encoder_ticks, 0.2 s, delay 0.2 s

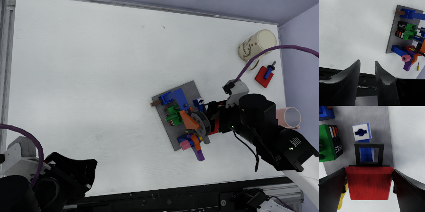R joints 30 93 76 -42 6 16, 335 -123 131, 49 16 -86, 23 -97 -5, 72. L joints 6 56 68 -66 16 -40, 216 261 229, 58 -22 -79, 47 -70 54, 23. Camera 297 199 700, 12 -23 -97, -2 -97 23
2388,3111,2914,1567,2117,2231,72,2112,2690,2816,1292,2227,1598,23

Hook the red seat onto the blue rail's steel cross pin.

2387,3112,2922,1562,2114,2229,32,2112,2690,2816,1292,2227,1598,23
